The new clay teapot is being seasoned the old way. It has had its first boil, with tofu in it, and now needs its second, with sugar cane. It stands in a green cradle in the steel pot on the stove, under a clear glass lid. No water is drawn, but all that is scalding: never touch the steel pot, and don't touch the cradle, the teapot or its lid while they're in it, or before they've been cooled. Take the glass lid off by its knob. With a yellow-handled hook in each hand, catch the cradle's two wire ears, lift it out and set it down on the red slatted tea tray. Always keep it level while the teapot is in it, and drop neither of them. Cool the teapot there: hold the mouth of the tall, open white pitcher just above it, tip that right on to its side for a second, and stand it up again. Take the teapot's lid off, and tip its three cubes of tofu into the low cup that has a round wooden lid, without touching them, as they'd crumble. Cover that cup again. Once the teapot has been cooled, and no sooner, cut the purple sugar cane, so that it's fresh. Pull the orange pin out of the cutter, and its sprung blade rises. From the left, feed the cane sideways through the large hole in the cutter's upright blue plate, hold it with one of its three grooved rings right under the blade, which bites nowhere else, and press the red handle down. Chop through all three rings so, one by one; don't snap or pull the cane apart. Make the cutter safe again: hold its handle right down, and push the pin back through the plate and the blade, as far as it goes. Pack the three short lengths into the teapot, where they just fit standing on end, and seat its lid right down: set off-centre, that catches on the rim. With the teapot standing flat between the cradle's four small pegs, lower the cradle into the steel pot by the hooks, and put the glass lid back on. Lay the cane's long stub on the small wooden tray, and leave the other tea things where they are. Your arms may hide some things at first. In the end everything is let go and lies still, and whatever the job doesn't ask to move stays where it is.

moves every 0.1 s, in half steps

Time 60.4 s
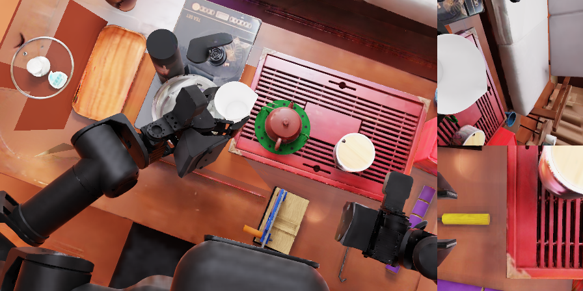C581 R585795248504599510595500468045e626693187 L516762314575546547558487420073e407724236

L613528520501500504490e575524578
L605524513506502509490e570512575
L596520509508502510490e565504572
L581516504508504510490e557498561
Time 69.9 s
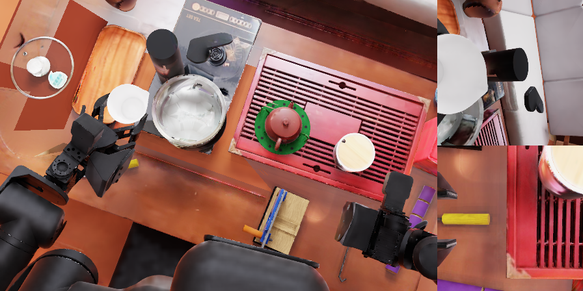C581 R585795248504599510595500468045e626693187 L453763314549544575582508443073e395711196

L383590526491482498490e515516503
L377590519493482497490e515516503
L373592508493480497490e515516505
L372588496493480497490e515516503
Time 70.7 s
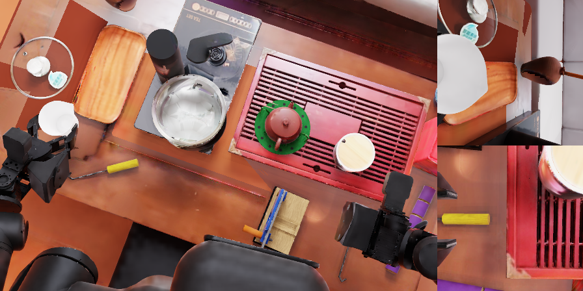C581 R585795248504599510595500468045e626693187 L408794311532549581593501463073e400716197

L432544470498490498490e509510504
L448532477498490500490e507508505
L470520484498494500490e506506501
L489506496e502504502
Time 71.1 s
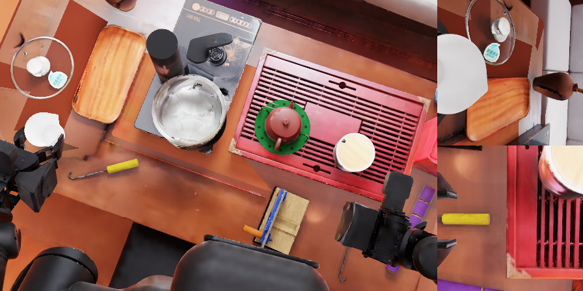C581 R585795248504599510595500468045e626693187 L399800306528550582595500468073e401718197

L497500503
hold
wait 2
L500504502e505506503
L500514502e515514505
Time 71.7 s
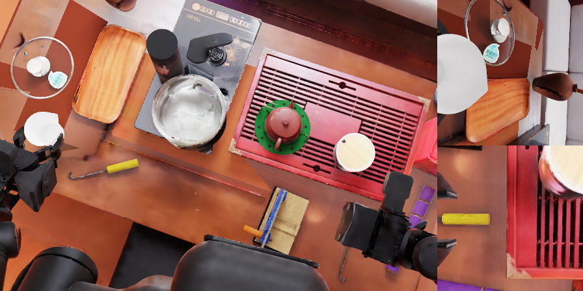C581 R585795248504599510595500468045e626693187 L399801307528550582595500467073e402718198

L500516500e518516506
L498508500e509508504
hold
hold
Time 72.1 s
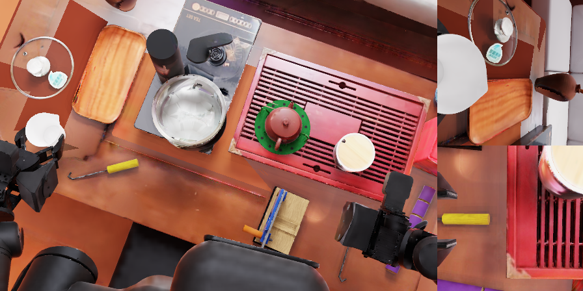C581 R585795248504599510595500468045e626693187 L399802307528550582595500468073e404720198

hold
hold
L500500500500500500530
L500500500500500500530
L500502500500500500527
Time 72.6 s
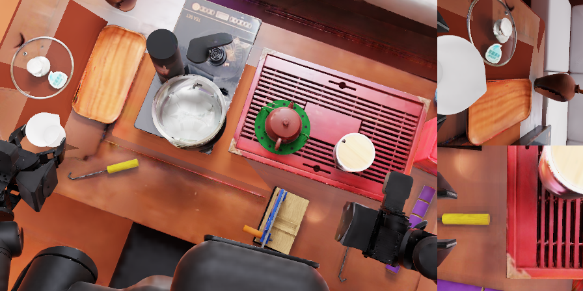C581 R585795248504599510595500468045e626693187 L398802307528550582595500468096e404720198

L500502500500500498511
hold
hold
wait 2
L498488490
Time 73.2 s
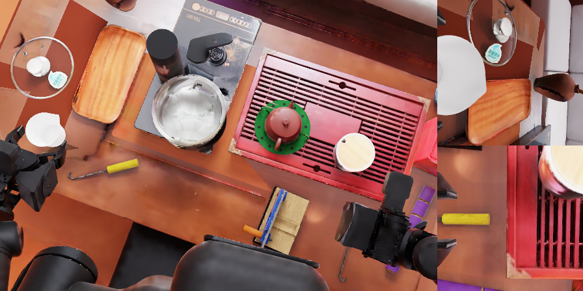C581 R585795248504599510595500468045e626693187 L399802307528549582595499468103e403719197

L496476482
L489448468
L485424458
L484426465
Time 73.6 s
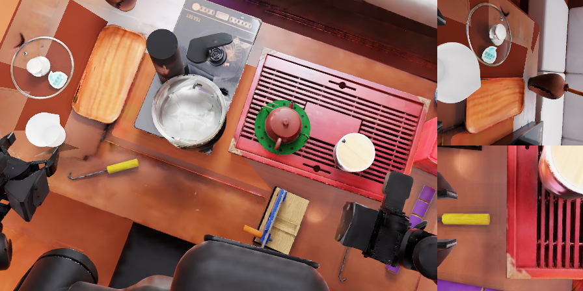C581 R585795248504599510595500468045e626693187 L396791300528549582595499468103e401713189

L489442470
L494470483
L497490495
hold
